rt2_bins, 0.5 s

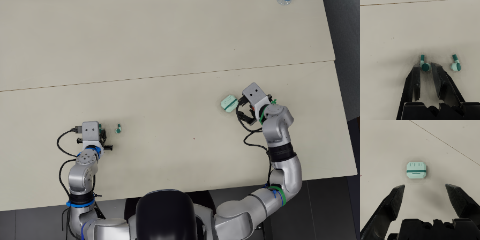R 329 -266 78, 44 29 -85, 56 -83 0, 71. L 310 214 18, 69 -9 -72, -12 -99 0, 18. Camera 91 -23 1089, 21 -3 -98, -11 -99 0

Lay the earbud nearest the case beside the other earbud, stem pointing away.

0 128 128 128 128 128 128 32 128 128 128 128 128 128 255
